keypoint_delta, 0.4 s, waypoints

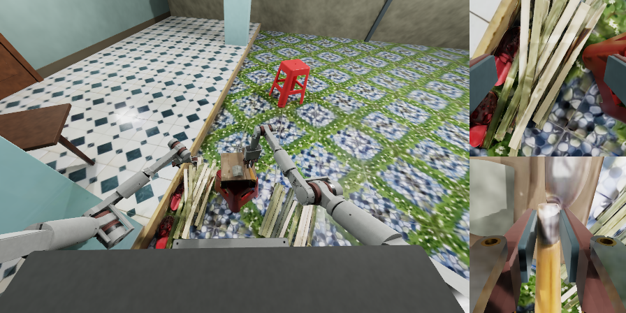R 106 821 568, -2 100 9, 97 0 23, 18. L -273 801 552, -8 95 30, 96 -1 27, 78. Base. Camera 1252, 1 79 61, 100 -2 0

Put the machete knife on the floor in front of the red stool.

R478414391527500512493499487 L500500500500500500500500500 B500500500
